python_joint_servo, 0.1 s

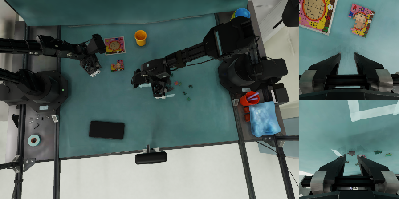R joints 1 32 3 7 85 12, -35 -116 25, -11 -50 -86, 97 -23 1, 25. L joints 24 -9 57 -3 23 6, 111 216 39, 11 -29 -95, -94 -35 0, 30. Camera -271 -8 861, 21 -1 -98, -10 -100 -1
right.servo_j([0.024, 0.566, 0.055, 0.120, 1.479, 0.201])
right.gripper.move(0.025)
left.servo_j([0.418, -0.154, 1.003, -0.052, 0.396, 0.109])
left.gripper.move(0.030)

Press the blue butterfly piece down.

right.servo_j([0.011, 0.606, 0.016, 0.135, 1.522, 0.179])
right.gripper.move(0.024)
left.gripper.move(0.031)
